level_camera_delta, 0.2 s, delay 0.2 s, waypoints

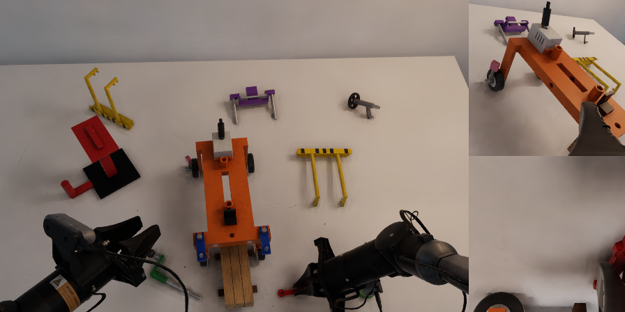R 125 797 213, -58 81 -6, 9 -1 -100, 8. L -138 607 254, 61 29 74, 78 -37 -50, 35. Camera 813, 0 84 54, 100 0 0

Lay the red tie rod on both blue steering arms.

R495455504500501499492 L501500500499500499500
